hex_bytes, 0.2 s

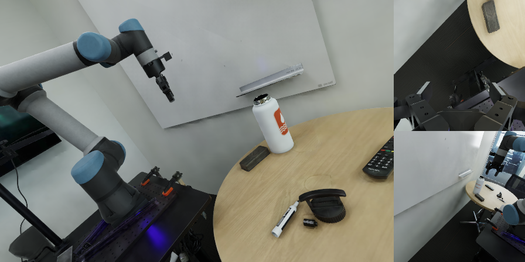R -159 75 771, -2 100 7, 14 8 -99, 85. Camera 455, -17 31 94, 88 48 0

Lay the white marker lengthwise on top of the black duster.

9489B18F7840835780003
